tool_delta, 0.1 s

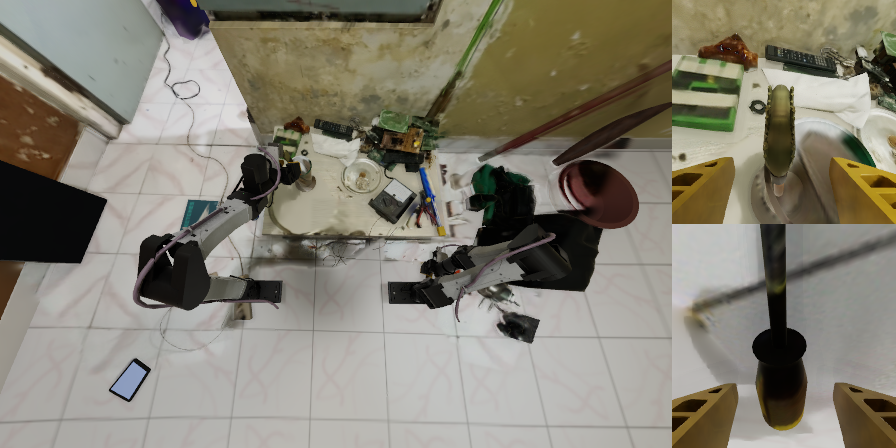R 444 920 2, -12 96 -24, 94 3 -34, 58. L -175 606 392, 34 47 82, 94 -23 -26, 57. Camera 943, 0 97 26, 100 0 0

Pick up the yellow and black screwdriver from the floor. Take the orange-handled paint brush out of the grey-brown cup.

R500499503501500499499 L518502505500504500499
